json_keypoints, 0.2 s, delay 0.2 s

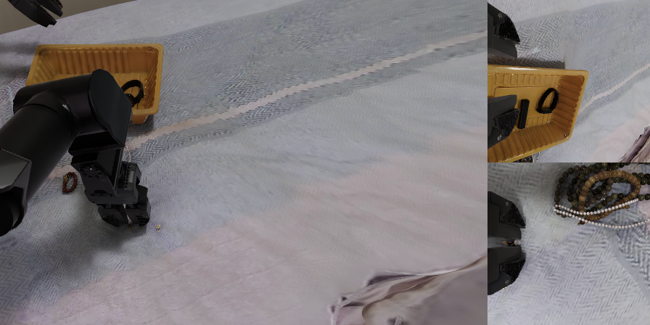R 472 -126 18, 9 16 -98, 89 -46 1, 10. L 483 327 183, 58 -45 -69, -38 -89 26, 47. Camera 408 -733 818, 29 60 -75, 90 -44 0
{"right": {"points": [461.6, -144.4, 136.3, 458.4, -118.6, 18.2, 485.6, -132.5, 18.3]}, "left": {"points": [413.8, 380.7, 265.8, 470.2, 297.5, 192.2, 495.5, 357.1, 174.7]}}

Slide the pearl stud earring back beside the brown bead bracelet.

{"right": {"points": [460.3, -146.8, 146.9, 457.1, -122.0, 28.6, 483.7, -135.7, 28.8]}, "left": {"points": [413.7, 380.6, 265.6, 470.0, 297.3, 192.0, 495.6, 357.3, 174.6]}}
